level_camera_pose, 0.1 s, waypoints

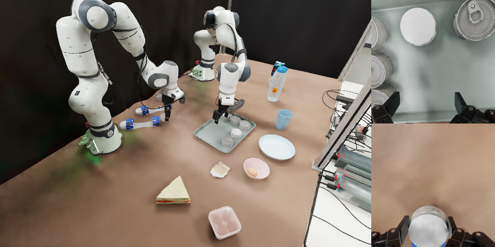R -120 750 979, -13 99 -2, 15 0 -99, 63. L 218 741 931, -2 100 5, -75 2 -66, 87. Camera 801, 0 64 77, 100 0 0
R470687495487599498515500401063 L554685483498600505425502434087

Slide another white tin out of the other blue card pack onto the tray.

R473681475487599499509500400022 L534684499493600506435500424087
